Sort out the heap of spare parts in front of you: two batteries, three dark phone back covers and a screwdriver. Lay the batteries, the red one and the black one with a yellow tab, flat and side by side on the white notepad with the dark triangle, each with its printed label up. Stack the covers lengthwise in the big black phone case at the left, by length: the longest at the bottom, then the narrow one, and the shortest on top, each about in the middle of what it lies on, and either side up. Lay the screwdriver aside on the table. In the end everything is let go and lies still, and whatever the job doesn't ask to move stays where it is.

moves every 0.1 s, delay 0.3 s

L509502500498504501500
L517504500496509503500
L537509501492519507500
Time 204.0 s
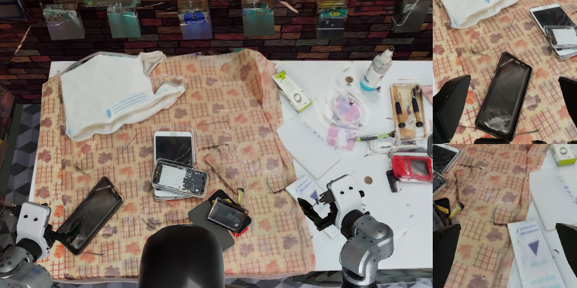C566 R556714315460558571589508544082e567709252 L421715306527560576594499467082e421714245

L553512502488527509500
L565516501486533512500
L568519499484534513500e488472537
L569522497485535515500e489460545
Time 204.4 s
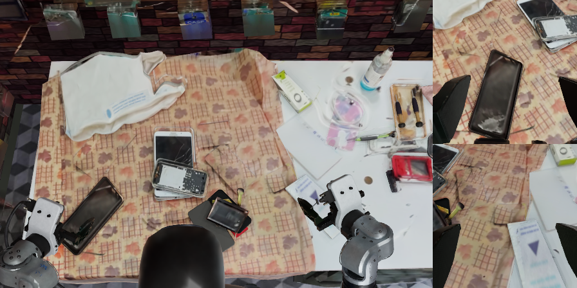C566 R556714315460558571589508544082e567709252 L435718307538569561584502445082e419709250

L571524494484536516500
L572526490484535517500
L568530489484534519500
L563533487486533522500
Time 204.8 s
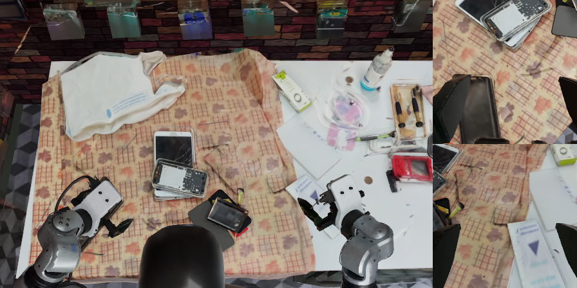C566 R556714315460558571589508544082e567709252 L457721310543581539556509418082e418700265

L559532492490533524500
L556528497496532524500
L554523506502530523500
L554520509506529521500
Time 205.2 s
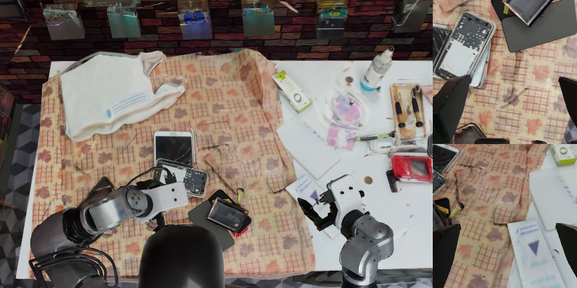C566 R556714315460558571589508544082e567709252 L486729307531595507506505400082e436687290

L553517512508529519500
L540512513507522514500
L528506514507515509500
L513500512505506504500
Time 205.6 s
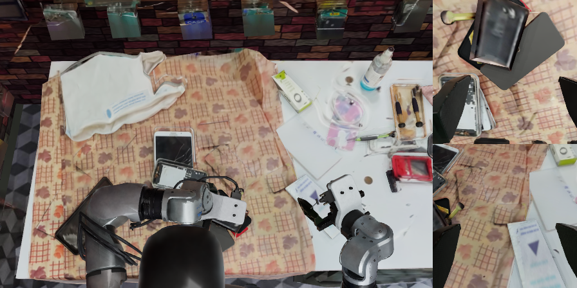C566 R556714315460558571589508544082e567709252 L507737306509600502465505406082e460681298

L507496508504503501500
L503494507
L504494505
L504493505
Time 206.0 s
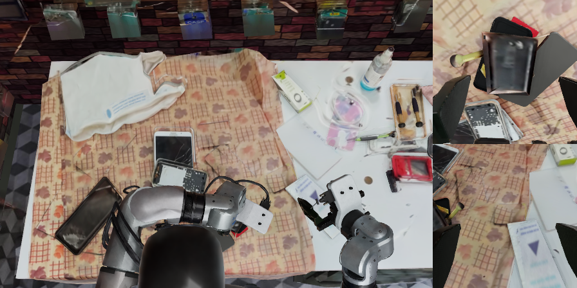C566 R556714315460558571589508544082e567709252 L511739308502600504456504410082e471679297

L504493505
L504494505
L504494505
L504494505
L504494505
L504494505
L503495503
L503495503
L503496502
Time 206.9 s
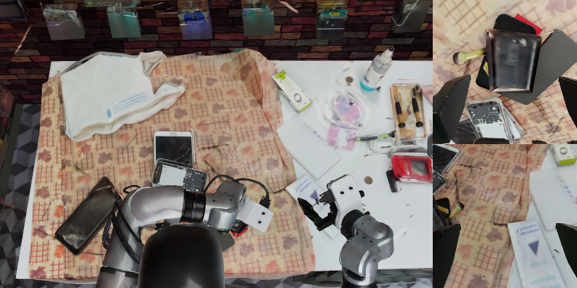C566 R556714315460558571589508544082e567709252 L511739309503600505456505410082e471679297

L503496502
L503496502
L502496502
L503496502
L502496502
L502496502
L502497502
L502497502
L502497502
L502497502
L502497502
L502497502
L502497502
L501498501
L501498501
L501498501
L501498501
L501498501
L501498501
L501498501
L501498501
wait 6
L499508501
L498515501
L497523501
L497526502
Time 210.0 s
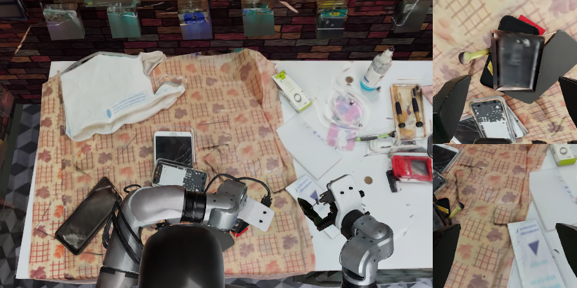C566 R556714315460558571589508544082e567709252 L512739309503600506456507411082e471680297

L497524502
L498520502
L499515501
L500512501
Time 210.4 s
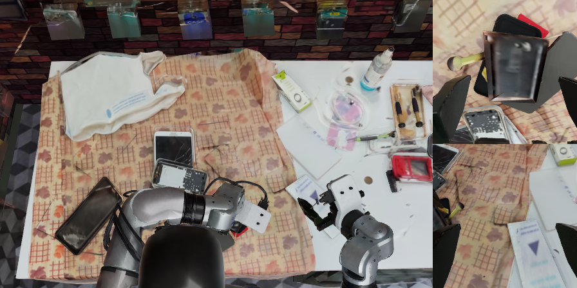C566 R556714315460558571589508544082e567709252 L511747309503600506456507410082e470684297

L500508500
L500506500
L500504499
L500504499
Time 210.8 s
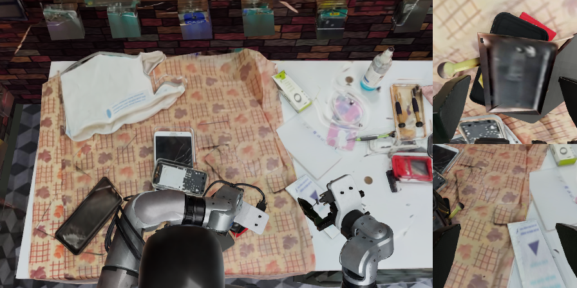C566 R556714315460558571589508544082e567709252 L510750310503600506456507410082e471687297

L500503498
L500503498
L500503498
L500503498
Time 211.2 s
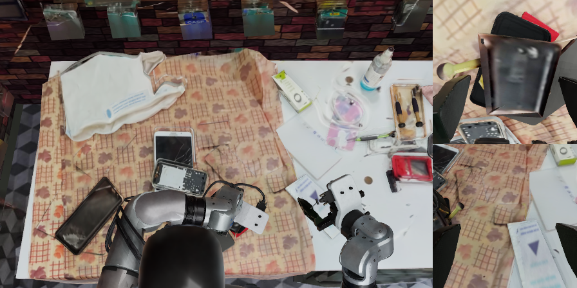C566 R556714315460558571589508544082e567709252 L510751310503600506456507410082e471687297

L500502498
L500502498
L500502498
L500502499
L499502499
L499502499
L499502498
L499502499
L499502499500500500460
L499502499500500500460
L499502499500500500460
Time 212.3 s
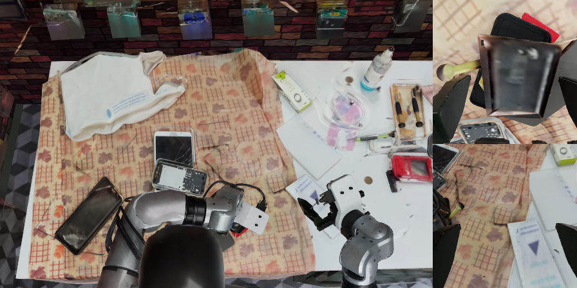C566 R556714315460558571589508544082e567709252 L511751310503600506456507411082e471687297

L499501499499500500460
L499501499499500500460
L499501499499500500460
hold
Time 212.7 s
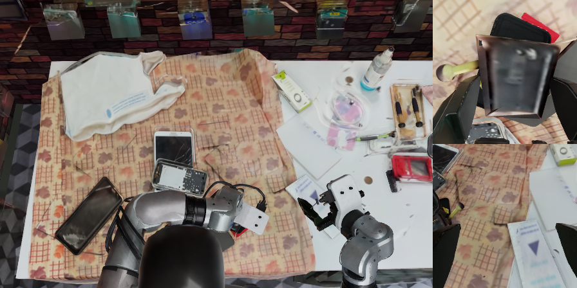C566 R556714315460558571589508544082e567709252 L511751310503600507456508411062e471687297

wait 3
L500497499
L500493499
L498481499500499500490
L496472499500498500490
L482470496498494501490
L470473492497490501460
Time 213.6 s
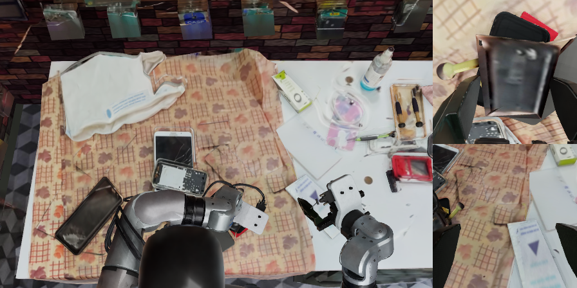C566 R556714315460558571589508544082e567709252 L510747311504600508456509410055e468685297

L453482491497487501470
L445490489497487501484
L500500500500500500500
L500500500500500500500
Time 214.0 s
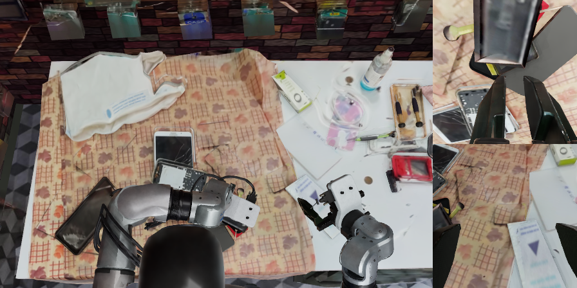C566 R556714315460558571589508544082e567709252 L500739310502600506467506406000e463681298

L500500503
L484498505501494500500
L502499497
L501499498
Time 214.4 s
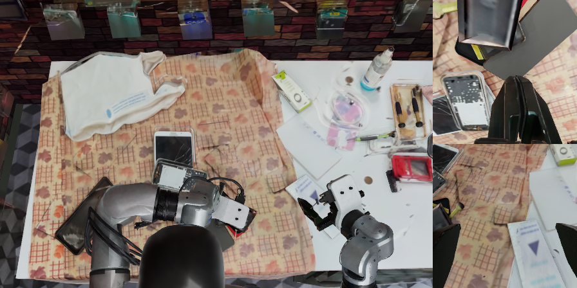C566 R556714315460558571589508544082e567709252 L493739311501600506473506404000e457680298

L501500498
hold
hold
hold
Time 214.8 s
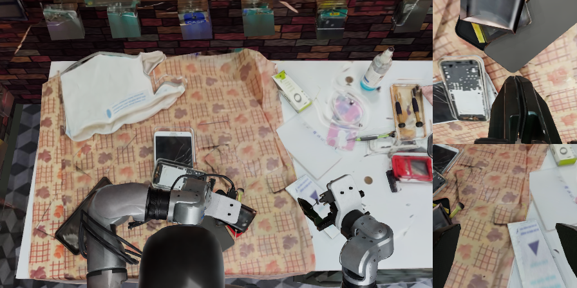C566 R556714315460558571589508544082e567709252 L493739310501600506472506404000e456680298

R506500500 L507499499500502500540
R512500501 L512499499500504501540
R518499501 L525498500501508501540
R519498502 L534497501503510502540
R513498501e506491493 L541497504505512501534
R507498501e505491493 L540497505505511501518
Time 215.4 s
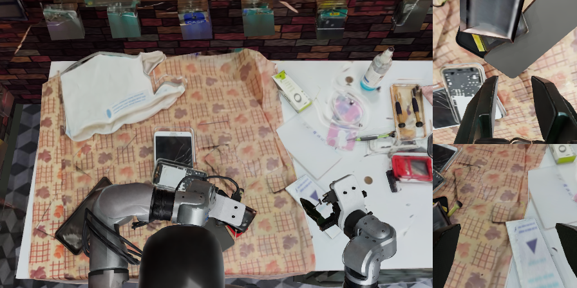C566 R560714315459558570589509544082e568708251 L500738309501600506465505406051e462680298

R501496501 L530497506504508501505
R500496502 L521497506503506501500
R501497501 L509498507502502501500
R501497501 L504499505
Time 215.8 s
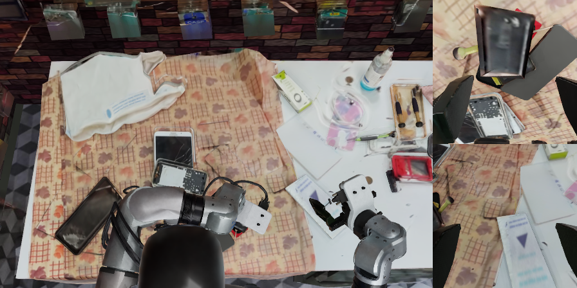C566 R562714315460559570589508544082e569707249 L513738308501600509453508412076e471679297

R501497500 L500499504
R501497500 L499499503
R501497500 L499499503
R501498501 L499499503
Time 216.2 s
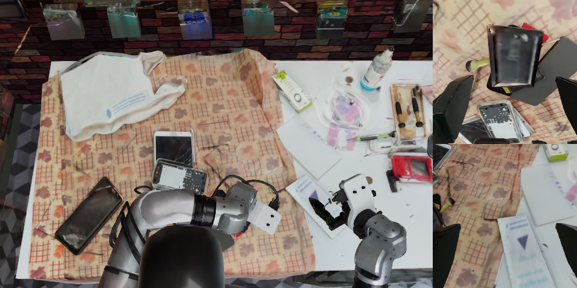C566 R562714315460558571589508544082e569706249 L515738309501600509451509413076e475678295

R501498501 L499499503
L499499503
L499499503
L499499503
L499499503
L499499503
L500499502
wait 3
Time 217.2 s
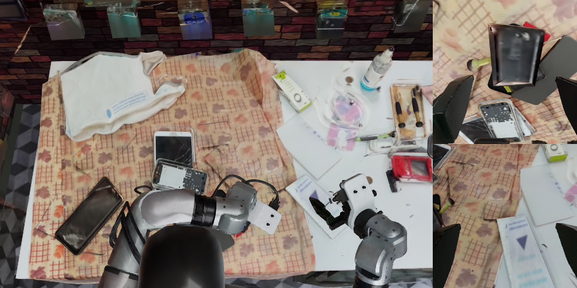C566 R562714315460558571590508544082e569706249 L515737310500599510451509413076e475679296

hold
L499507501500500498505
L499515501499500497505
L498523500498501496500
L498525501498501495500
L499522502498501496500
L501518501498501496500
L502513501
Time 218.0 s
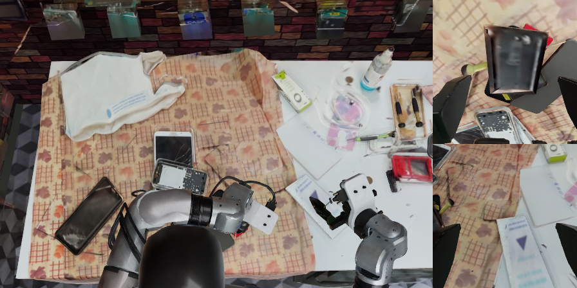C566 R562714315460558571590508544082e569706250 L514744310504600508452509413081e473683296

L501511501
L501507501
L501505499
L501503498
